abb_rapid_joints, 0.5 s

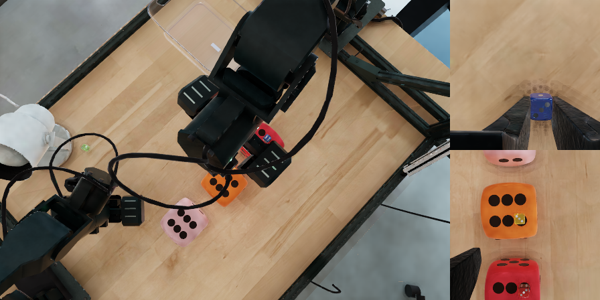R joints 9 109 107 -70 2 8, -48 -33 221, -1 31 -95, 100 -1 -1, 79. L joints 15 86 36 -31 -5 -33, 65 226 22, 13 -14 -98, -70 -72 1, 13. Camera -105 21 705, 11 -10 -99, -71 -71 0
T_ROB_R: MoveAbsJ [9.2,109.0,107.3,-69.7,2.2,7.7], vmax, fine, tool0;
T_ROB_R: g_MoveTo 78.7;
T_ROB_L: MoveAbsJ [15.2,86.0,36.2,-31.0,-4.9,-33.4], vmax, fine, tool0;
T_ROB_L: g_MoveTo 12.7;

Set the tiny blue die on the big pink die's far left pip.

T_ROB_R: g_MoveTo 79.8;
T_ROB_L: MoveAbsJ [-2.7,84.9,55.8,-49.7,-2.9,-19.4], vmax, fine, tool0;
T_ROB_L: g_MoveTo 0.0;
